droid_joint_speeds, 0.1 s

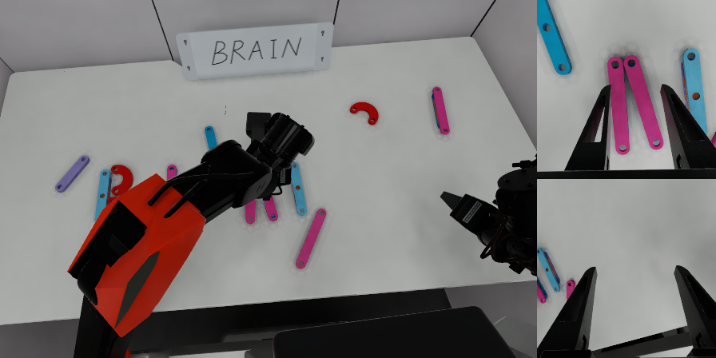R joints 22 69 -42 26 -16 55, 222 -289 149, 66 0 -75, -43 -82 -38, 66. L joints -45 126 -96 35 21 -35, 362 41 78, 54 -7 -84, -14 -99 -1, 42. Camera 61 52 712, 40 -4 -91, -10 -99 0

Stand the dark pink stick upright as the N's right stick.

[1.13, 1.09, -0.91, 0.61, -0.70, 1.35, 0.47, 0.51, 0.07, 0.10, -0.33, 0.07, -0.01, 0.59]
